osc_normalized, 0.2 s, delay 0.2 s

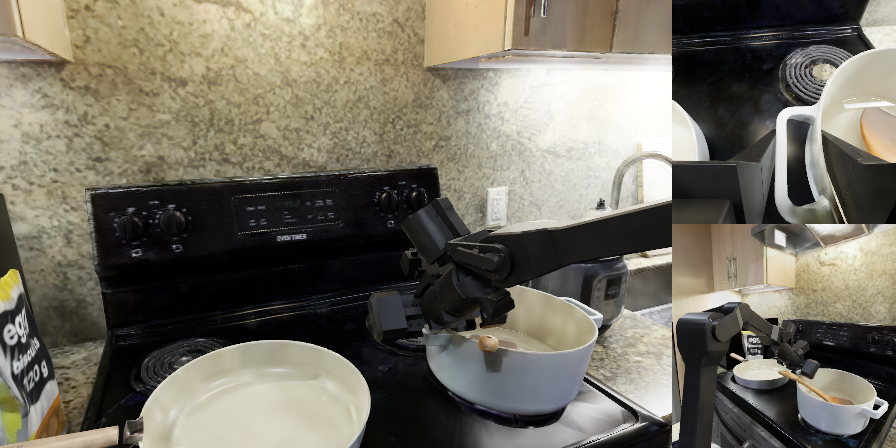R 477 60 102, 72 -17 -67, -24 -97 -1, 32. Camera 10 430 417, 87 -43 -26, -45 -89 -2

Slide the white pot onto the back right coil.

[0.071, 0.007, -0.006, -0.008, -0.001, 0.055, 1.00]
